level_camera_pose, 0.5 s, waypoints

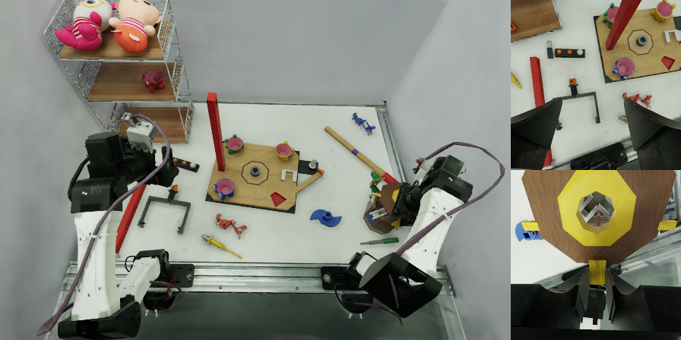R 441 772 296, 10 97 22, 90 0 -44, 20. L -239 658 398, 32 57 76, 94 -10 -32, 86. Camera 953, 2 86 51, 100 -3 0
R610693324510597522590500456020 L440665350532557576594490468086

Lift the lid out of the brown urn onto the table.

R611691324511597523590500456000 L440665349531557576594490469086
